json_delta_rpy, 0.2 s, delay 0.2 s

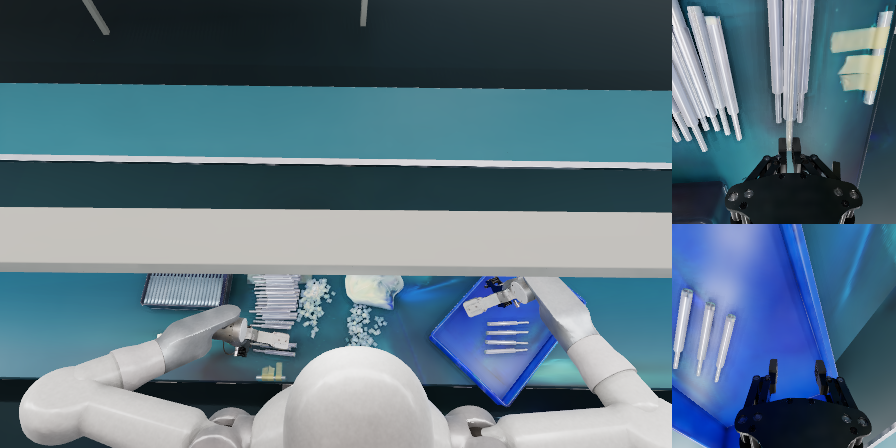R 380 -455 109, 20 -1 -98, 90 40 18, 41. L 237 294 47, 0 0 -100, -100 9 0, 6. Camera 67 26 1244, 43 0 -90, 1 -100 0

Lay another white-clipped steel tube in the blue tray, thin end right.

{"right": {"position": {"x": -9.0, "y": 74.3, "z": 14.0}, "rotation": {"roll": 2.1, "pitch": -4.1, "yaw": 13.2}, "grip": 0.60}, "left": {"grip": 0.00}}
